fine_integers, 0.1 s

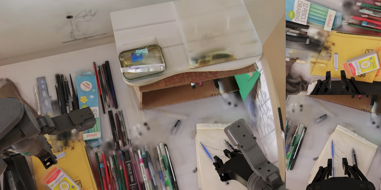R 278 -121 70, 52 26 -81, 45 -89 0, 22. L 322 286 73, 2 -2 -100, -91 -40 -1, 22. Camera 150 80 905, 34 -3 -94, -8 -100 0
27838,-12115,7002,-27837,-6693,-8971,2221,32203,28594,7315,26291,-17117,426,2169

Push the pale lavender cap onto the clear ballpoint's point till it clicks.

26976,-11540,4914,-27828,-6676,-8797,2074,32147,28374,5654,26179,-17350,-12,2101
